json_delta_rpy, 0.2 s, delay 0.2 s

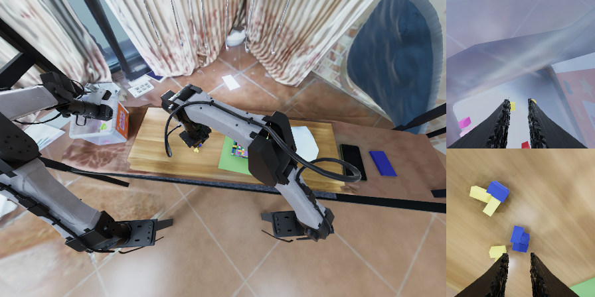R 316 57 33, 0 1 -100, 62 -78 -1, 24. L 492 462 14, 44 -13 -89, -27 -96 1, 20. Camera 60 -23 555, 40 -4 -92, -5 -100 2

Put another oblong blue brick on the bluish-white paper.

{"right": {"position": {"x": 0.6, "y": -0.3, "z": 0.1}, "grip": 0.25}}
